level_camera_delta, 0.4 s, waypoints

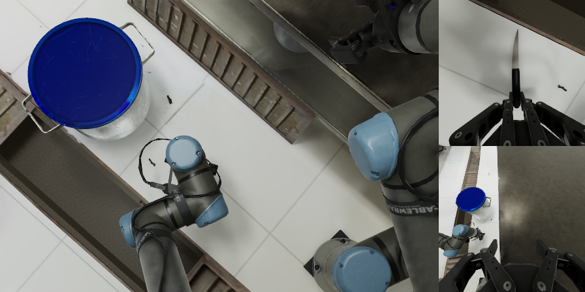R 221 868 340, -31 88 36, 73 -2 68, 87. L -70 1422 165, 0 100 0, -96 0 27, 18. Camera 1436, 0 99 15, 100 0 0

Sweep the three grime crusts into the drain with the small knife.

R500500500 L500480500500512500482
